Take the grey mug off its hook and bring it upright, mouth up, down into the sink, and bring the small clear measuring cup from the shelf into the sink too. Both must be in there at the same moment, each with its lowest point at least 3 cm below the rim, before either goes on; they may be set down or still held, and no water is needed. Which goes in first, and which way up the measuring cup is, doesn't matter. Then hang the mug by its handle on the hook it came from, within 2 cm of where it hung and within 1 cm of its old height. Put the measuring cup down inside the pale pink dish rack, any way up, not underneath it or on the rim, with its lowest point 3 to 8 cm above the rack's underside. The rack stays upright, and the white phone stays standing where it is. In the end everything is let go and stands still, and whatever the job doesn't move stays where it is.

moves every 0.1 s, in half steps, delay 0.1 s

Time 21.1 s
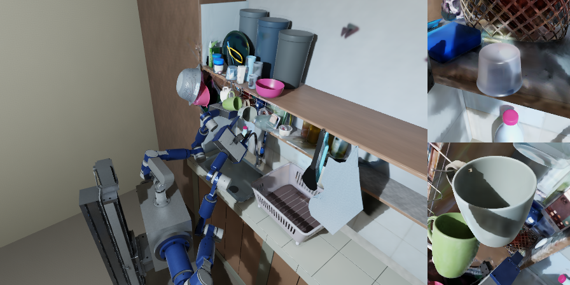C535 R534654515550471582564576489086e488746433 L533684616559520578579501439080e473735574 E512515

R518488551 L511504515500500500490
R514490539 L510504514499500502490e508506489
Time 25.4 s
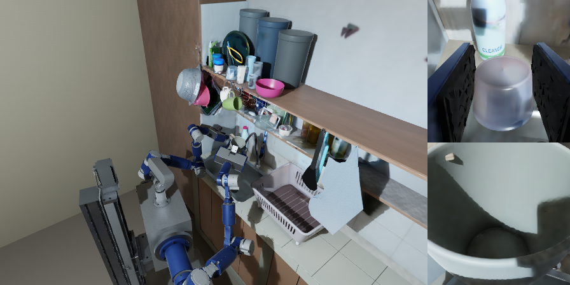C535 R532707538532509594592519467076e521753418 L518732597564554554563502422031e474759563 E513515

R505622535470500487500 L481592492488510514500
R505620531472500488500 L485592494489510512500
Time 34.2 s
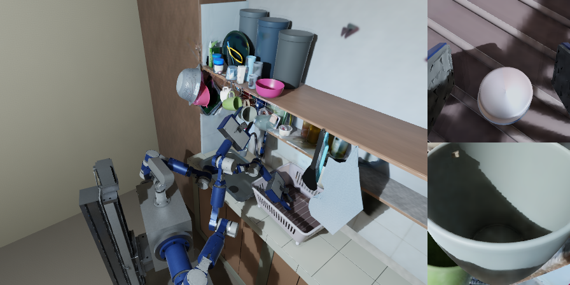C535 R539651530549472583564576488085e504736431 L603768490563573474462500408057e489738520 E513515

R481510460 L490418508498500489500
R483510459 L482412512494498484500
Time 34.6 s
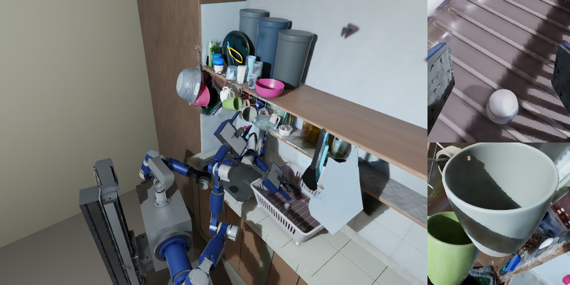C535 R535653520549472582564576488085e504742430 L599747492573563472463501407057e488743522 E513515

R485508441 L459410527489492470500
R488506448 L466430525490492476500
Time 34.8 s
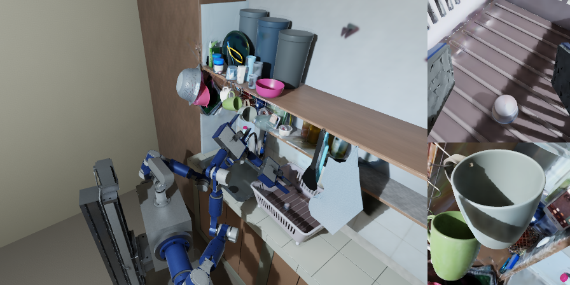C535 R534654515550472582563576488085e504744430 L596739494578555471465501406057e487747522 E513515

R491506457 L472444519494496481500
R496504478 L485472511497498491500
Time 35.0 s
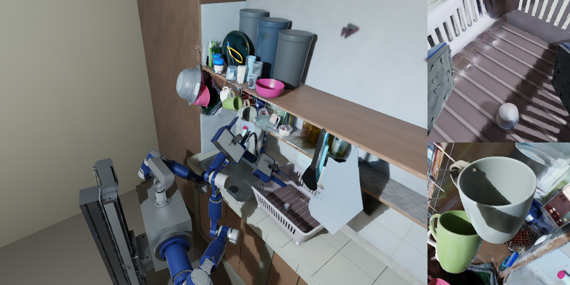C535 R533654510550472582563577488085e505745429 L592732497583547472467501406057e486752523 E513515

R499500494 L496494502
hold
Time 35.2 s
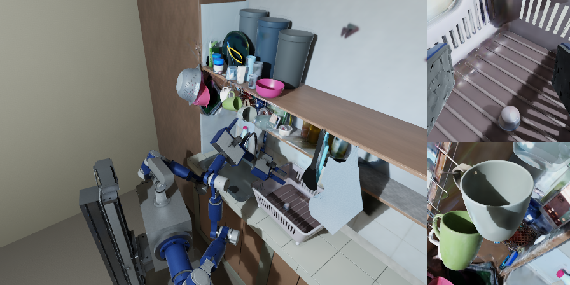C535 R532655508550472582563577488085e505746429 L591729498585545472468501405057e486753523 E513515

hold
hold
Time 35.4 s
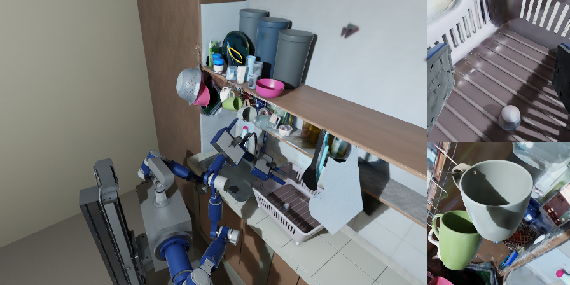C535 R532655508550472582563577488085e505746429 L591729498585545472468501405057e486753523 E513515

hold
hold
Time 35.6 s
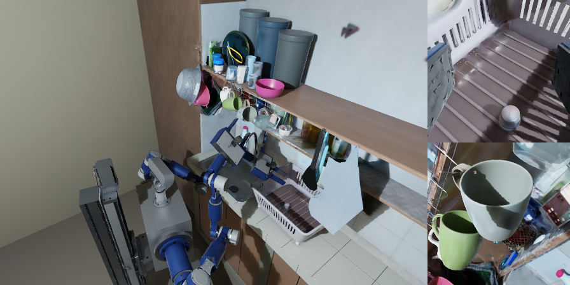C535 R532655508550472582563577488085e505746429 L591729498585545472468501405057e486753523 E513515

hold
hold
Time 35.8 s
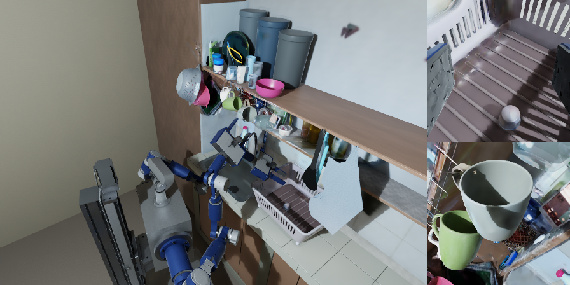C535 R532655508550472582563577488085e505746429 L591729498585545472468501405057e486753523 E513515

hold
hold
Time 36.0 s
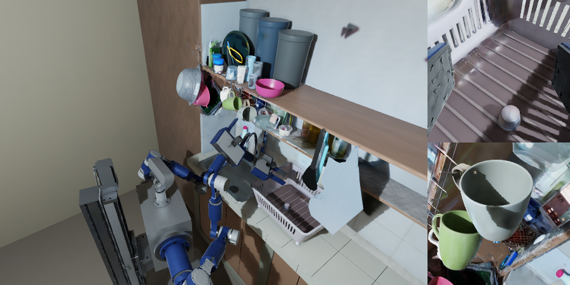C535 R532655508550472582563577488085e505746429 L591729498585545472468501405057e486753523 E513515

hold
hold
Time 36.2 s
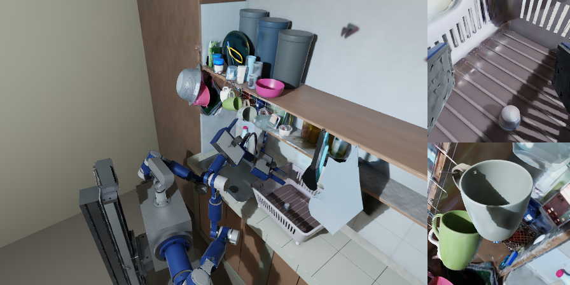C535 R532655508550472582563577488085e505746429 L591729498585545472468501405057e486753523 E513515

hold
hold
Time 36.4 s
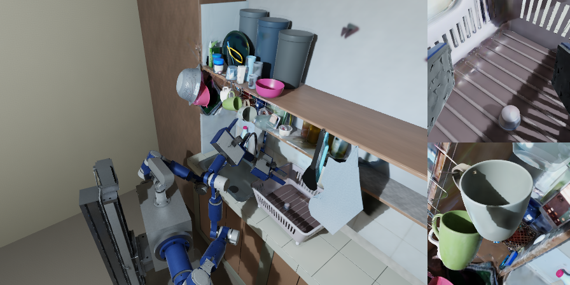C535 R532655508550472582563577488085e505746429 L591729498585545472468501405057e486753523 E513515

done
